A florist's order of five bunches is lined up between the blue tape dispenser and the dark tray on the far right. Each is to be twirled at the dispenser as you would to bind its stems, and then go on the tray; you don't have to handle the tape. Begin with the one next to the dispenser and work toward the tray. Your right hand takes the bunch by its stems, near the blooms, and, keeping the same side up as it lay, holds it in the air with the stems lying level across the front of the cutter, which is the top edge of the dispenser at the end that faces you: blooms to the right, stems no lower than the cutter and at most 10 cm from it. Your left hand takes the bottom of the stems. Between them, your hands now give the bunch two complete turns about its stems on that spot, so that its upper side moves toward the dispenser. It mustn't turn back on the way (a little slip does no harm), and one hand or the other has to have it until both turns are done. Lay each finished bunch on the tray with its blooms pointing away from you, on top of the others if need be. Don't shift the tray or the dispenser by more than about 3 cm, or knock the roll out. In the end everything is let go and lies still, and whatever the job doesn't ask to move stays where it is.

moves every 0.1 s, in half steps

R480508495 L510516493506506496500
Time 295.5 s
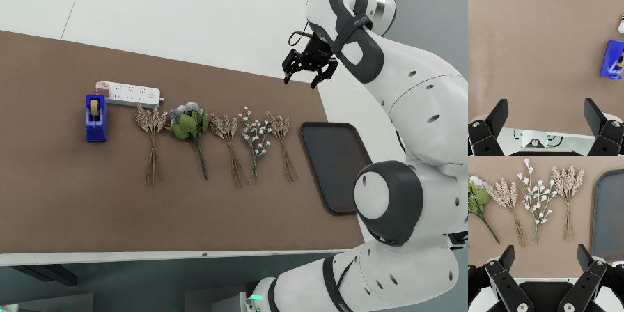C555 R589636404500600492600500506088e598576291 L376635386505600491597497524088e393576273

R462516492 L521532483514510493500
R423532484 L536550472531524482500
R389544478 L546560456543534474500
R357556470504502500487 L547562441558544467500
R340562461506500500487 L544560428566548464500
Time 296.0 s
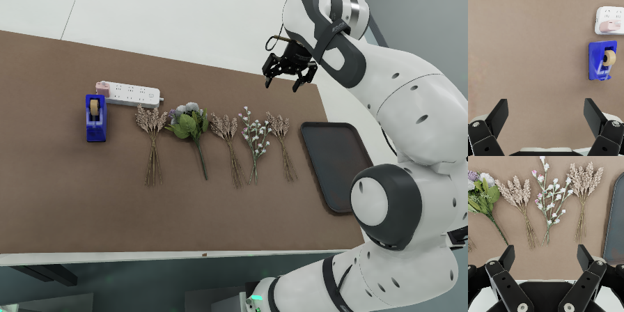C555 R573643402501600491600500507082e596576290 L383645386519598510598481504088e394574262

R336564457506500502478 L540556426570550462500
R336562453506500502490 L540552430572550462500
R340560453506502502481 L541550438572550462500
R342560455508502502489 L543546448574550462500
R340562457508502502480 L545544454574550464500
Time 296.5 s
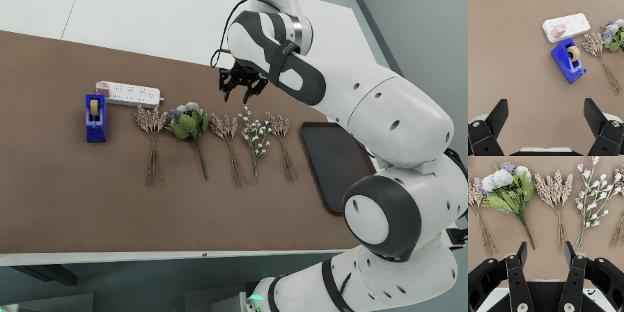C555 R545654395501600494600499509057e591576289 L388655378549580536586464464088e393573244

R340566461508500502489 L544540460574548464500
R340568465506500500486 L544538462572548464500
R341568469506500500495 L546534464572550462500
R345574473506500498500 L544536470572550462500
R345576477506500498500 L539546480572550462500
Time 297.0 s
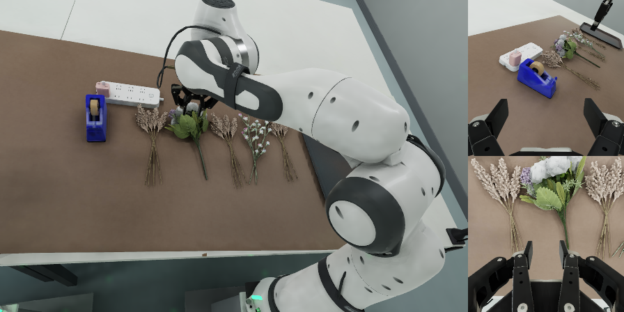C555 R511668385500600497599501510042e583579294 L398662368582538542553473420088e385574248

R355590484506502498500 L543560488570550464500
R360604488506502498500 L544574494568550466500
R396620496 L558588507562544471500
R426630504 L569600516553540477500
R457610510 L571592524535526486500
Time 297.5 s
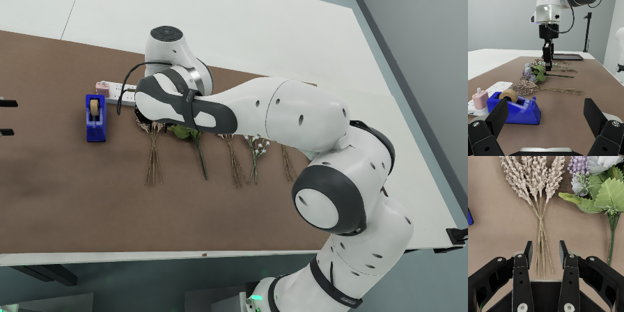C555 R491690380500600498599500510042e573586302 L410673363597503524524501403088e388580282

R479588513 L569572528520516493500
R489548511 L543538524512506499500
R494516508 L519506517508502500500
R496498506 L503488512508498500500
R498490506 L495488510506498498500
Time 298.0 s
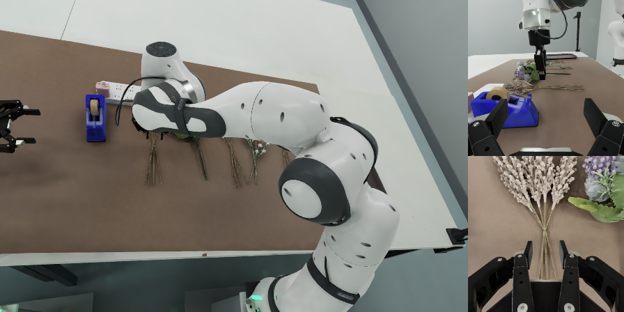C555 R489700381500600497599500510042e570590306 L417682365598501518518505402088e392586295

R498490506 L498488508506498498500
R498490506 L498488508506498498500
R498492504 L498490506
R498492500 L498494504
R498494498 L498496502
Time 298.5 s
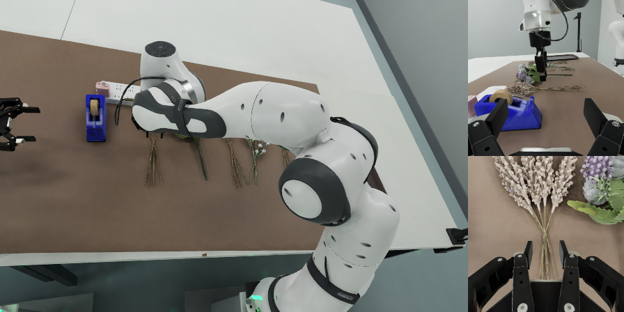C555 R489700382500600499600500509042e570590306 L417681366598500519519507402088e392586295

R498496496
R500498496
hold
R504500498
R504502498
R504502498
R504502498
R504502498
R504502498
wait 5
R502516502
R500532502
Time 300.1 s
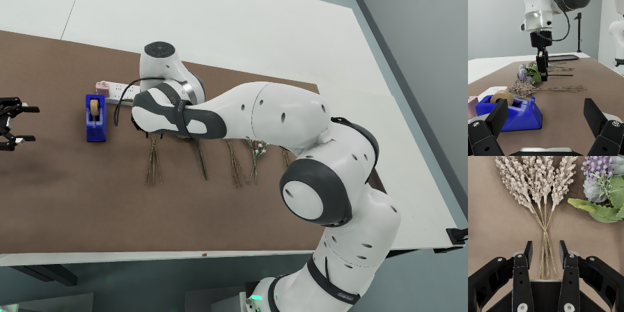C555 R489699382501600499600499509042e570589306 L417680366598500519519507402088e392586295

R500552504
R496568506
R494568508
R491564512
R491548514
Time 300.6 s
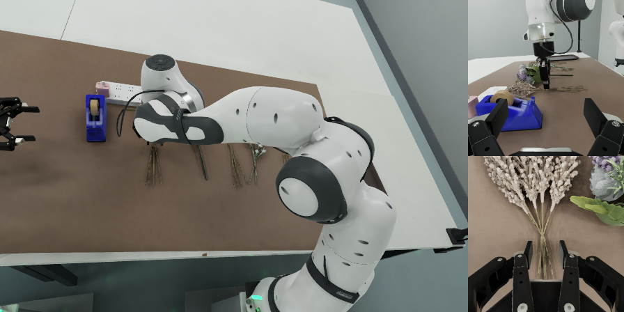C555 R490708380501600499600499510042e569591308 L417680366598500519519507402088e392586295

R489536513
R489524513
R489518511
R491516512
R491516512
R491516512
R491516512
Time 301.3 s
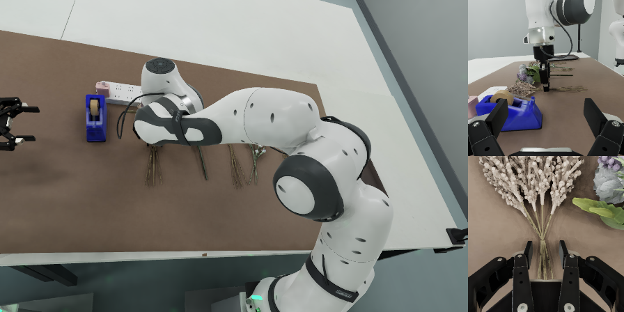C555 R490710381501600499600499510042e568592309 L417680366598500519519507402088e392586295

R491514512
R491510510
R492504508
R492502506
R494502502
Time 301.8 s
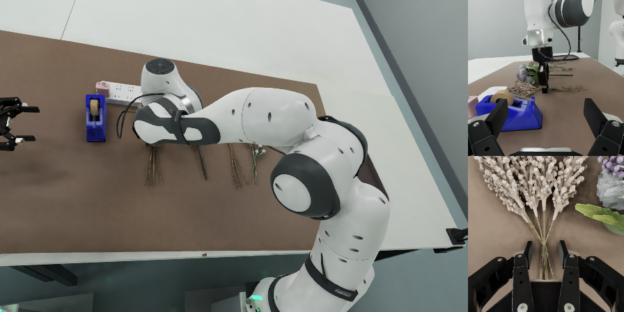C555 R489712382500600500600500509042e568593310 L417680366598500519519507402088e392586295

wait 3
R502502496
R502502496
R502502496
R502502496
R502502496
R502502496
R502502496
R502502496498500500460
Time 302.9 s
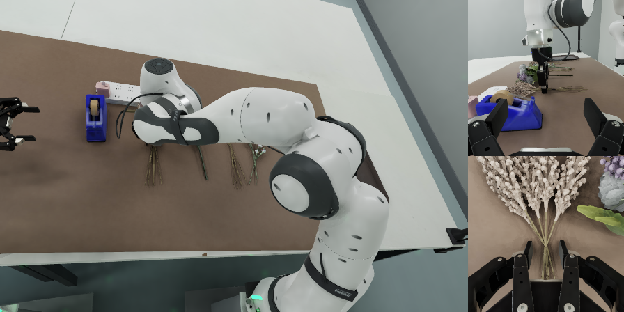C555 R488712382500600500600500509041e567593310 L417680366598500519519507402088e392586295

R502500496498500500460
R502500496498500500460
R504504496498500500474
R506504498498500500481
R506504498498502500481
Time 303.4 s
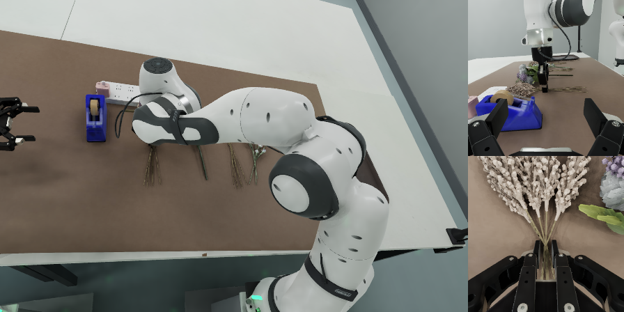C555 R488711382500600500600500510020e567593309 L417680366598500519519507402088e392586295

R506484498498502500481
R506466498
R504424498
R500382500
R488338499502516504490
R476310493504530506490
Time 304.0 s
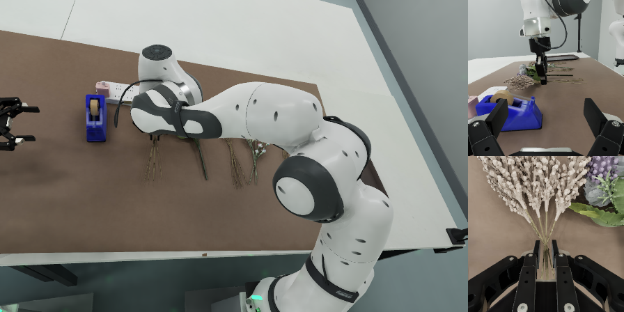C555 R489703383503600499600497508020e568592308 L417680366598500519519507402088e392586295

R463332482506556508490
R451368475506576508490
R442416471506590508490
R439450475505596510490
R437470479505596510490
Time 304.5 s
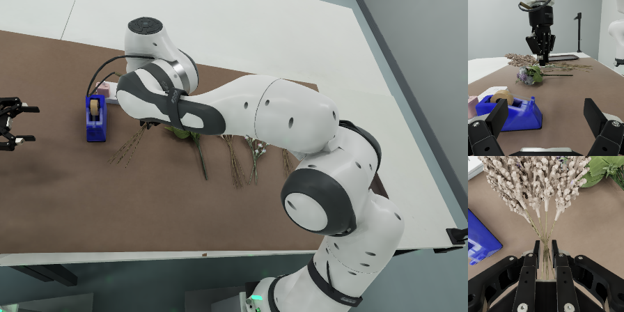C555 R482683380502600502592499461020e569587302 L417680366598500519519507402088e392586295

R437476481505598510490
R431478486505598510490
R424480490505598512490
R420482492505594512490
R418482494505588510490
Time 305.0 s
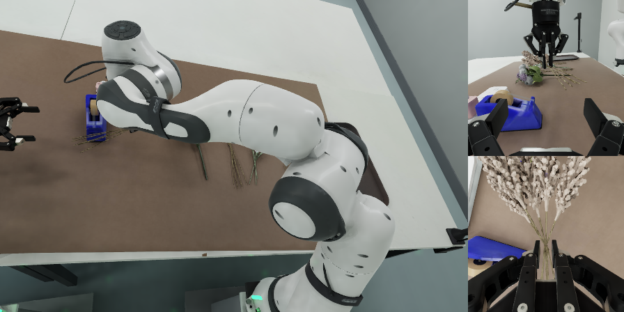C555 R472683375502600505550503413020e564589300 L417680366598500519519507402088e392586295

R418480494505572510490
R422476496504556508490
R444474501504534506490
R464474506502518506490
R477472509502508506490
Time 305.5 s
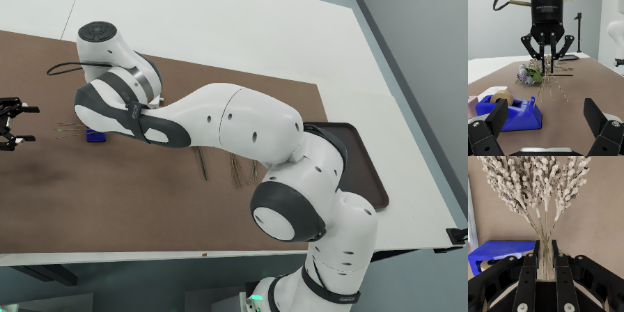C555 R462684373502600507518506402020e557594301 L417680366598500519519507402088e392586295

R488472507502504506490
R488470503
R488472501
R490474499
R494482496
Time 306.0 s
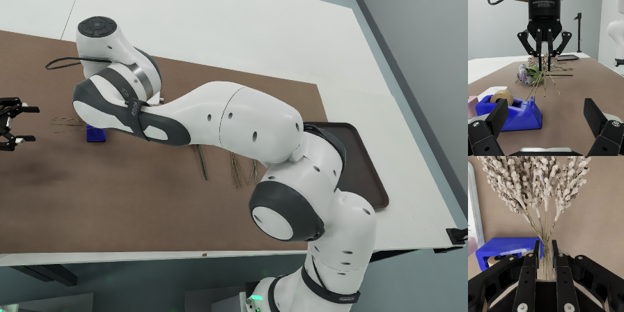C555 R460682375500600508516508402020e557594301 L417680366598500519519507402088e392586295

R498490494
R502494494
R504496494
R506498496
R506498496
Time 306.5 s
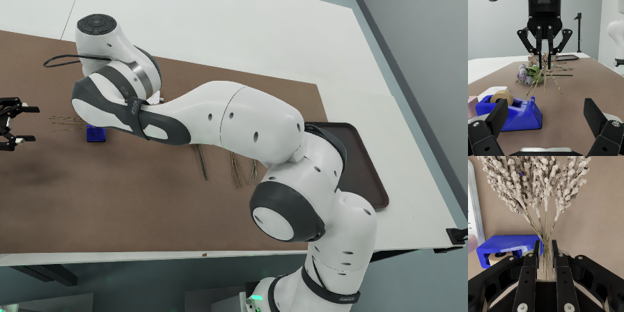C555 R459681374499600507516507401020e557594301 L417680366598500519519507402088e392586295

R504500498
R504502498
R504502498
R504502498
hold
hold
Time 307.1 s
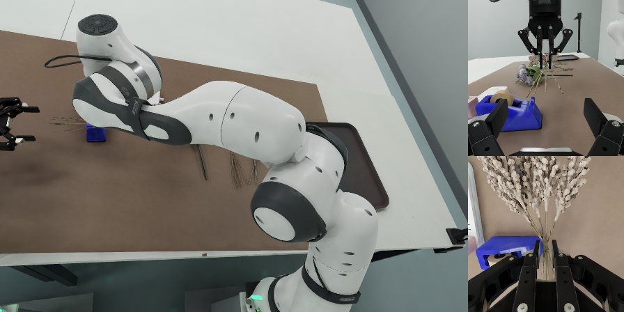C555 R460681374500600507515507401020e557594300 L417680366598500519519507402088e392586295

hold
hold
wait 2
L524500503
L546500509
L567500514
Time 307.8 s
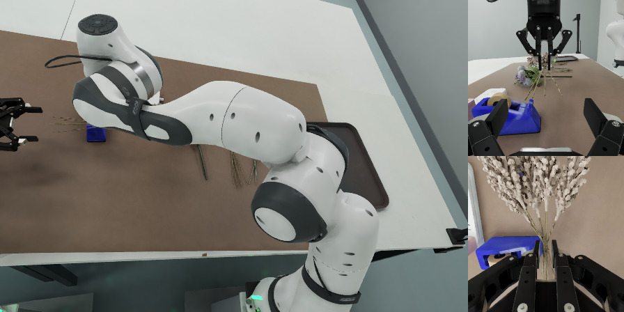C555 R460681374500600507515507401020e557593300 L420680366598499518518507402088e392586295

L577502518
L559502515
L536504510
L514504509
L504504508
